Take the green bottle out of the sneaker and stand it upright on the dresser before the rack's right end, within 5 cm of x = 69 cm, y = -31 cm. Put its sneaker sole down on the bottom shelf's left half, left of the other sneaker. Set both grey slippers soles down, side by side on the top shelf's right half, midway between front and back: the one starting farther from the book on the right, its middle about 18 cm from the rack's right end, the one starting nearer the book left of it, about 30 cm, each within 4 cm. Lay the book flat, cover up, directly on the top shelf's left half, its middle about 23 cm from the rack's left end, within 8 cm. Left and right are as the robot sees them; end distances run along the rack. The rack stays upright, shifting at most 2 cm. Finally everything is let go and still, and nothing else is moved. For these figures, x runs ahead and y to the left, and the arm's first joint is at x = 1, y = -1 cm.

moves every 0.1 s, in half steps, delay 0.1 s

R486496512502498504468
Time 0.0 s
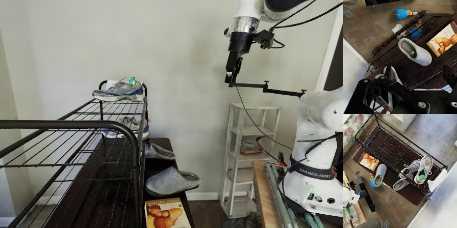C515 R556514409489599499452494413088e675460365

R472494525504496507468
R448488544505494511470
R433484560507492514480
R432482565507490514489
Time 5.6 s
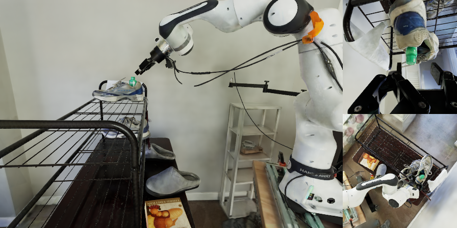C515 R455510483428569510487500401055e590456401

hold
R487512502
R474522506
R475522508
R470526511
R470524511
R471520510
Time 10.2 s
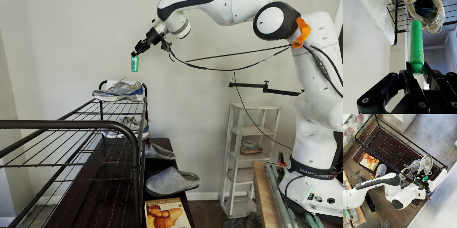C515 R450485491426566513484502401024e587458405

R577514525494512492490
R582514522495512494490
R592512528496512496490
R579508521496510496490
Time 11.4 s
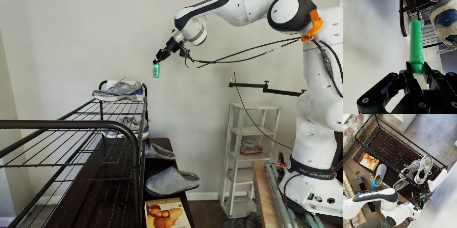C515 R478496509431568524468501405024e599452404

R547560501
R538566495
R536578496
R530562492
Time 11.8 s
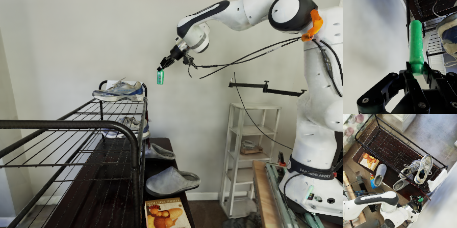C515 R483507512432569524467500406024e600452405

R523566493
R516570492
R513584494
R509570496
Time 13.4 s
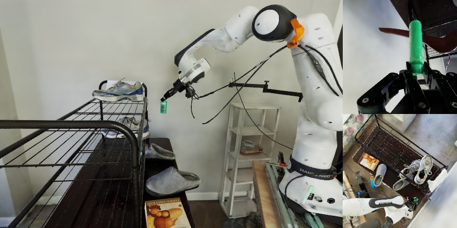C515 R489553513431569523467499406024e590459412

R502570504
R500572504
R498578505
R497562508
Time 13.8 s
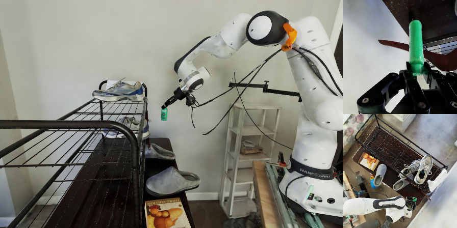C515 R491566512431569523467499406024e587463415

R495566512
R491568513
R491578513
R489562514
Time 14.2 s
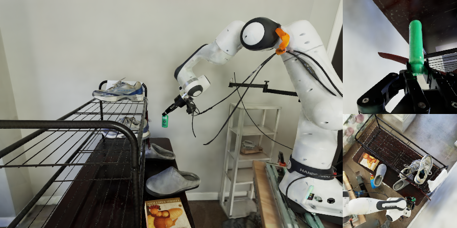C515 R492577512432569523467499406024e584467419

R489566514
R487568515
R487566515
R487560513
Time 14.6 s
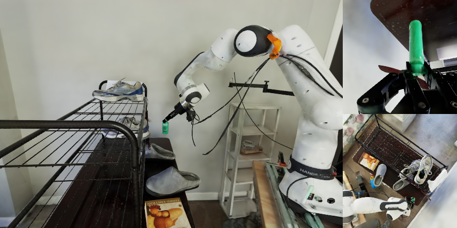C515 R493589513432570524466500406024e580473422

R487552513
R484542512
R483536511503498505490
R482520509503498505490
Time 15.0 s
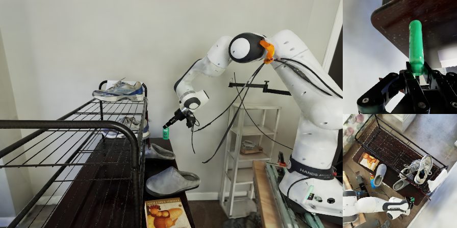C515 R494598513433570524466500406024e577477425

R481518507503498505490
R481516507503496505490
R481514507500496504490
R482510509
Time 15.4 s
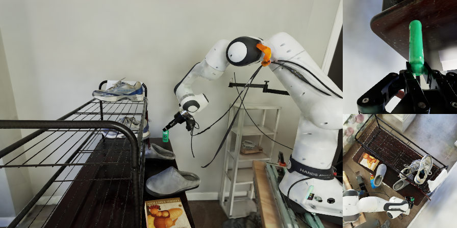C515 R494602513433570525466501406024e576480426

R482508509
R483508506
R483510506501498506490
R483510506501498506490
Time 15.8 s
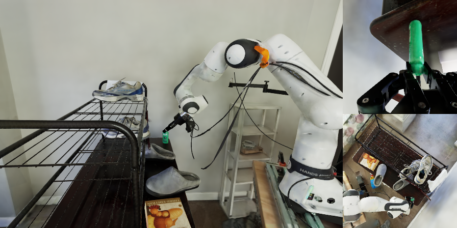C515 R494604514433570524466500406024e575482427

R483508506503496505490
R485506505
R487506504
R487506504
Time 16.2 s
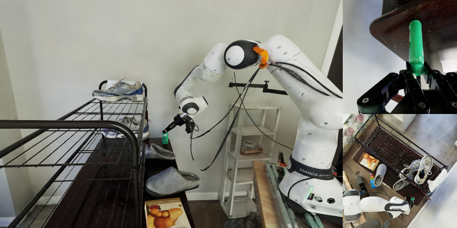C515 R493605514432570525466501406024e575482427

R487506504
R487506504
R488506504
R490506503
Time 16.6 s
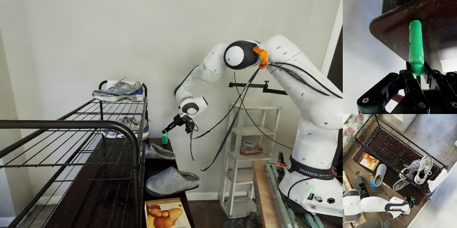C515 R492605514432569524467501406024e575483427

R492506502
R493506499
R495506498
R496506497
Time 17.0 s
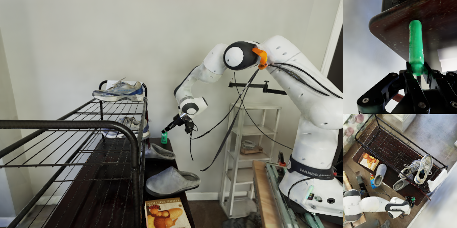C515 R492605515431568524467501405024e575483428

R498506496
R498506496497500499532
R498506496497500499532
R498506496497500499532
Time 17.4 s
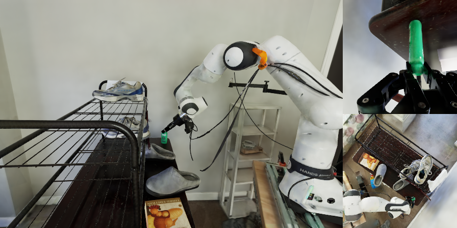C515 R492605515431568524467501405032e574484428

R499502498498500501524
R499492503500500500515
R499486503500502500506
R501486502
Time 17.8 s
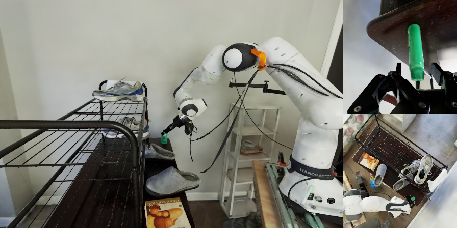C515 R491607514431569524468500405057e574485428

R503490501
R505492497
R505494497
R505494497
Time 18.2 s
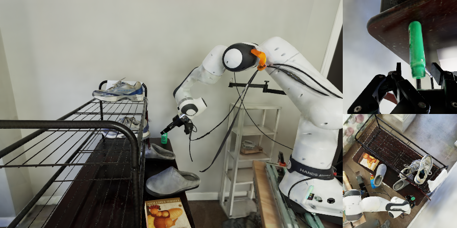C515 R491606515431568524468500405057e574485428

R505494497
R507496496
R506498495
R505500493
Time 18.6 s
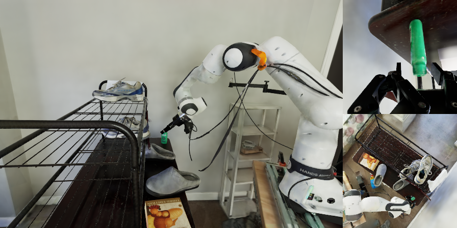C515 R491605515431568525467500406057e574484428

R505502493
R504502494
R502502495
R500500496
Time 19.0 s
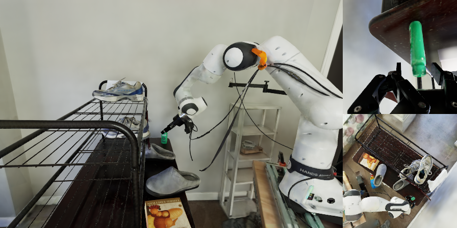C515 R492606515432569524467500406057e574484428

hold
hold
hold
hold
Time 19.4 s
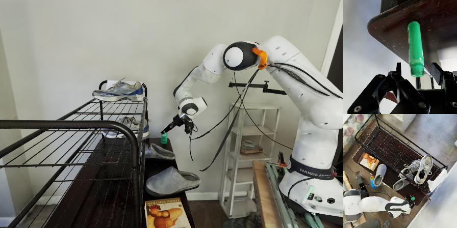C515 R492605514432569524467500406057e575483427

hold
R520482495
R537462489
R553434481
R558410473
R548386467501486502532
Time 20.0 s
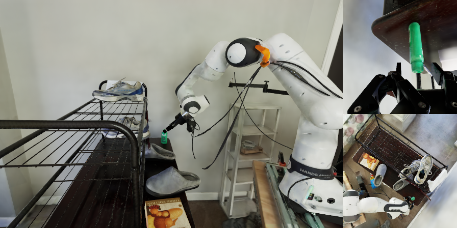C515 R497600514432569525466501406057e578477425

R537372462499476503532
R520356459498466505530
R510346457496462506520
R504342458496462506511
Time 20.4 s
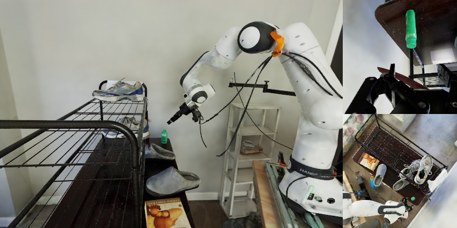C515 R501580510430570516479502402085e587465420

R502342459496462506500
R500344460496462504500
R501346462496460504500
R489348463496458504500
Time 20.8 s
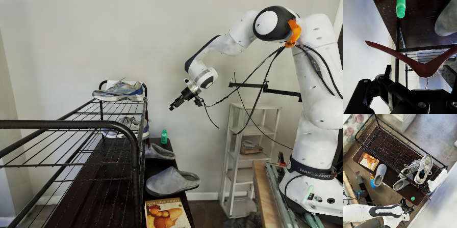C515 R500557504427569502499501400088e597457414

R476350465497454504500
R447358470497458504500
R425368475499464503500
R396390480498468501500
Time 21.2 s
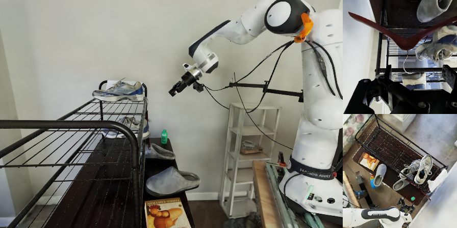C515 R496534497428567486519500402088e602453411

R376408479500470500500
R372432485500474500500
R376456492500476500500
R386472499499478498500
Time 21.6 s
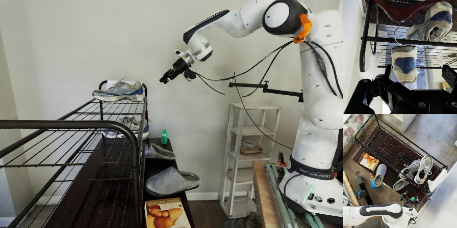C515 R482520491429567477532500405088e599455412

R415488508499482498500
R422502509499486498500
R428510507500490500500
R430514503500492500500
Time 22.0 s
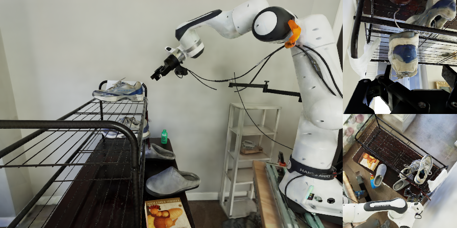C515 R472518490431567472537500407088e593459416

R436514501500492500500
R445518501500494500500
R453518505
R461520506
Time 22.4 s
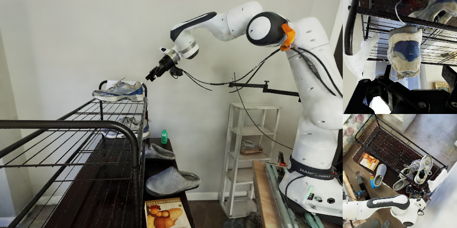C515 R466520488432567471539500408088e589462417

R463520507
R466518508
R464518509
R464518509
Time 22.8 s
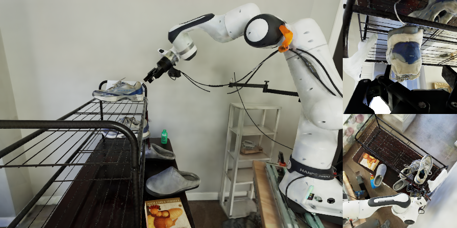C515 R464522487433568470540499408088e588464418

R465514511
R470512511
R473508513
R476506514
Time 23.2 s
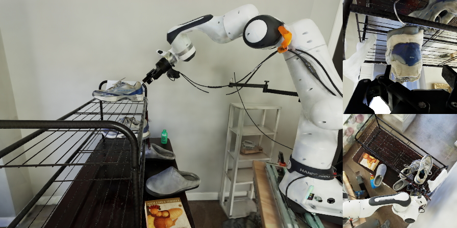C515 R463523486433568470540499408088e587464418

R476504514
R476504514
R478504513
R483502511
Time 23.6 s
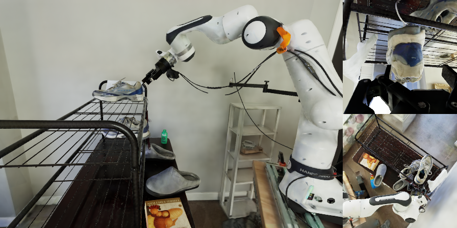C515 R461524487433568470540499408088e586465419

R488498508
R496494506
R501492502
R502492499
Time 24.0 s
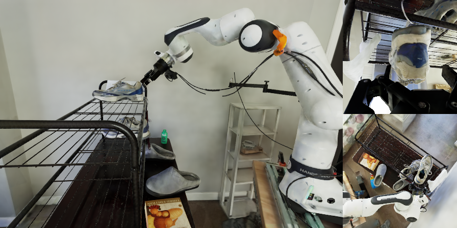C515 R459524488433568471540500408088e584467420

R503494496
R504498494
R504500494
R504500494
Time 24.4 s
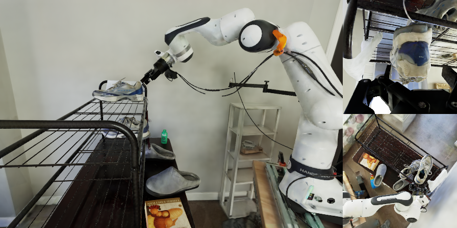C515 R459523488432567470540500408088e585467420

R504500494
R506500495
R506500495
R506500495
R504500496
R505500497
R505500497
R505500497
R504500498
R504498498
R504498498
hold
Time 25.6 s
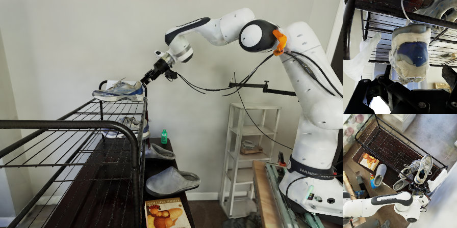C515 R460524488432567470540500408088e585467420

hold
hold
hold
hold
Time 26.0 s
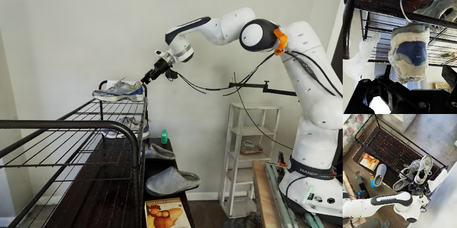C515 R460523488432567470540499408088e585467420

hold
R486512494
R472524489
R461534484
R453540485
R458536496
R458536501
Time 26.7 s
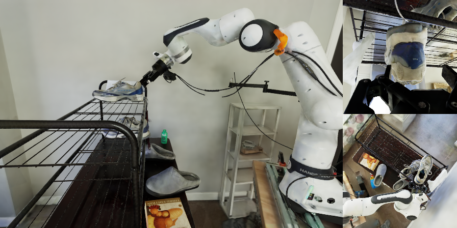C515 R457527484433567468541498409088e584468419

R461532506
R461528506
R464522509
R465520511
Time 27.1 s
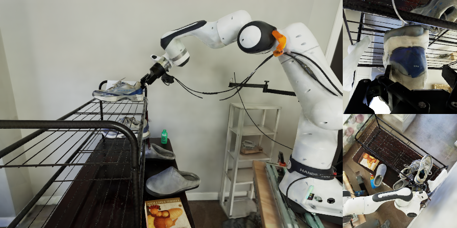C515 R454530482433567468541498409088e582469419

R464518509
R461522508
R460524504
R457526503
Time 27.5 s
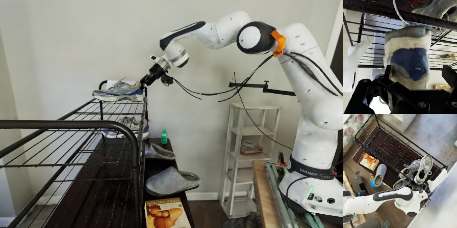C515 R454531482433567469540498408088e582469419

R461522502
R463520502
R466518503
R468516503
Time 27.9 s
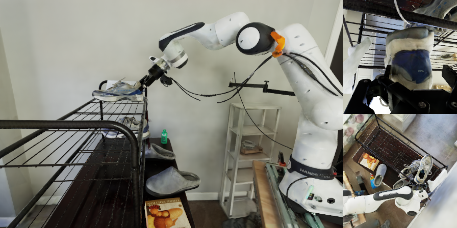C515 R453532482433567469540498408088e581470420

R468516503
R468516503
R470514503
R479508506
R489498510
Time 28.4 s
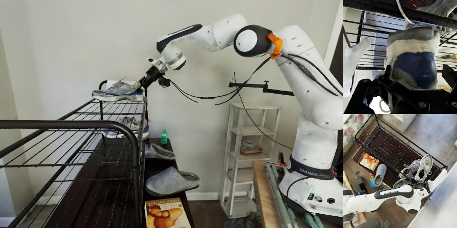C515 R449536481433567469541499409088e579472420

R499490512
R505486511
R509488509
R510494506
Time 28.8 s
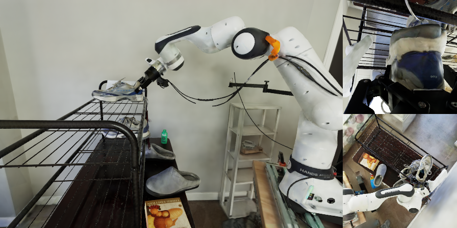C515 R447535483432567470541501409088e578474421

R510498502
R507500496
R506500495
R506500495
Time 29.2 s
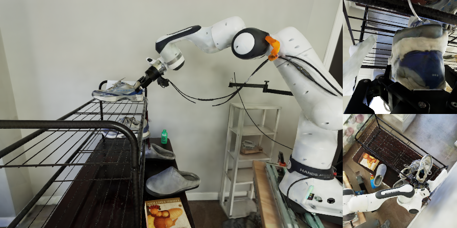C515 R448534483432567470540500408088e578474421

R506500495
R506500495
R506500495
R506500495
R506500495
R506500495
R504498496
R503500496
R501500497
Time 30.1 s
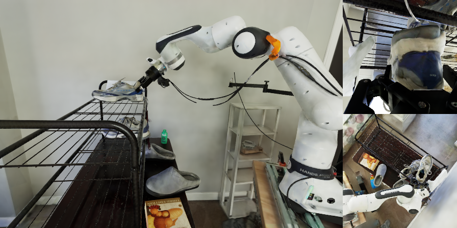C515 R448534483432567470540500408088e578473421

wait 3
R498500496
R496500493502502499500
R496500493
R497500495
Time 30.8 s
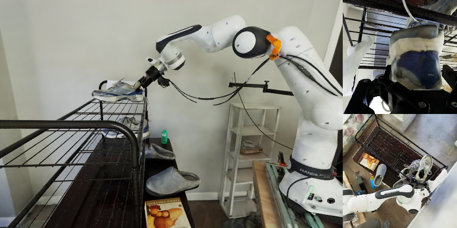C515 R449534482432567470540499409088e579473420

R497500499502502499460
R497500504502504499460
R497502504502502499460
R495506498502502499460
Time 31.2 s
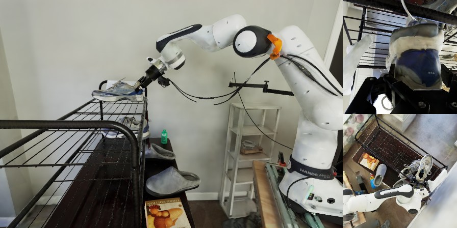C515 R449533482432567470540499408073e579472420

R495506498502502499460
R495506498502502499460
R495506498502502499460
R495506498
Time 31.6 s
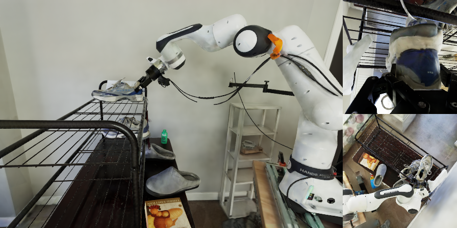C515 R449533482432567470539499408072e579472420

R496506500
R496506502
R498506501
R504480504
R510456506
R527430505
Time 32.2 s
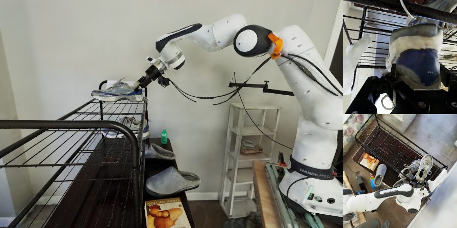C515 R449533482432568471539500408072e579471419

R541406502
R566412490501496502490
R589426472498492501490
R594448465497490499490
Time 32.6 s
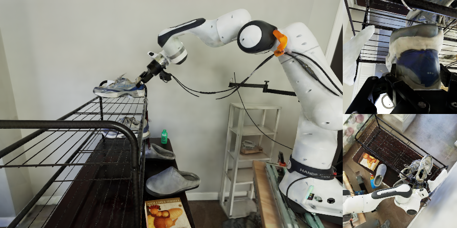C515 R453525481433569472539501408072e583467417

R601464457500488500490
R604472453501488502490
R608476449503486501490
R587474459502488504490
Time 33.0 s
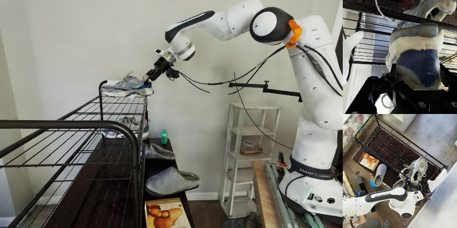C515 R465524475436570470541499409072e591459412

R589470458502488504490
R591470458502488504490
R599470456504488503490
R581470465504490504490
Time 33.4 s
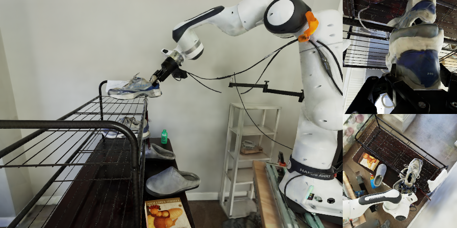C515 R476524469438571468544498410072e599453407

R584466463503488505490
R586466462503488505490
R595468458504488504490
R577468466503490505490
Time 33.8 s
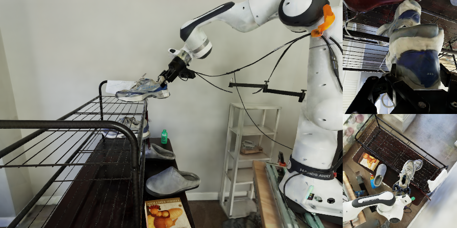C515 R487524464440572466547498412072e608449402

R581466465503490505490
R584464463503488505490
R594466460504488504490
R577464471503490505490
